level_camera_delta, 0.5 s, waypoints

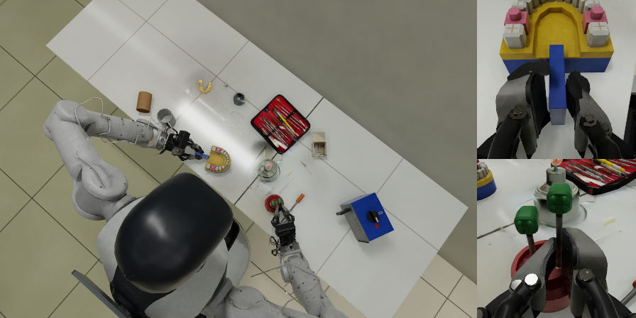R 160 1287 69, -22 0 98, 98 1 22, 4. L -152 1318 272, 92 26 -30, -30 -1 -95, 13. Camera 1348, 0 98 19, 100 0 0

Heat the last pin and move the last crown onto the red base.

R504501501499500500516 L500500500500500500487
